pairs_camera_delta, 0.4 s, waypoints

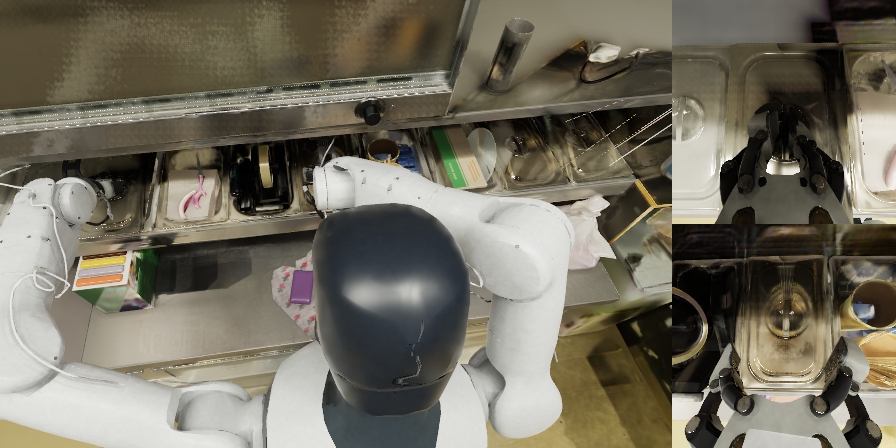R -14 -133 934, -11 -29 95, 99 -12 8, 119. L -538 -102 946, -10 -28 95, 99 -12 7, 10. Camera 1017, 0 -54 -84

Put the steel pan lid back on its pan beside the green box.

R: position x=+2 y=+0 z=+1 rotation rx=+0.2 ry=+0.2 rz=+0.0 grip=+1 | L: position x=+6 y=-2 z=+25 rotation rx=+0.2 ry=-0.3 rz=+0.2 grip=-10
